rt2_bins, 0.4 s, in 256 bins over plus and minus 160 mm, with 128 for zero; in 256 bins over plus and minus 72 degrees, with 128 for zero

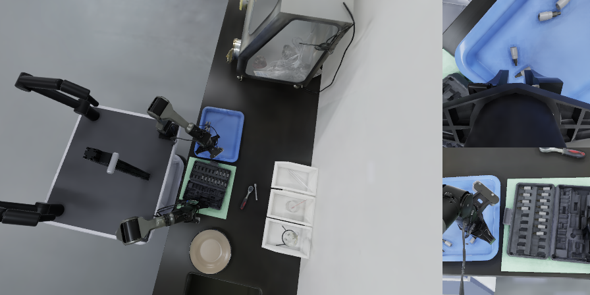R 267 -75 30, 3 35 -94, 100 5 5, 0. L 275 233 59, 7 6 -100, 65 76 9, 21. Camera 400 -88 1337, -4 25 -97, 98 20 1

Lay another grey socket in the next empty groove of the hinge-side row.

0 128 128 128 128 128 128 255 128 131 125 129 129 133 190
